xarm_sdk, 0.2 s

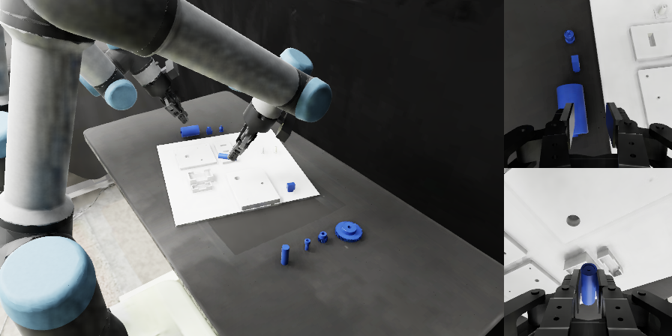R 484 3 117, -32 38 -86, -76 -64 0, 13. L 496 317 90, 46 -19 -87, -41 -91 -1, 28. Camera 19 -702 660, 49 66 -57, 81 -59 0
right.set_servo_cartesian([483.9, 2.9, 117.4, -180.0, 30.2, -49.9])
right.set_gripper_position(132)
left.set_servo_cartesian([496.0, 316.9, 89.5, -179.1, -30.0, -24.6])
left.set_gripper_position(282)

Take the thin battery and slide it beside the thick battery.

right.set_servo_cartesian([484.1, 2.6, 117.1, -180.1, 30.0, -49.7])
right.set_gripper_position(0)
left.set_servo_cartesian([495.9, 316.8, 89.4, -179.0, -30.0, -24.6])
left.set_gripper_position(284)
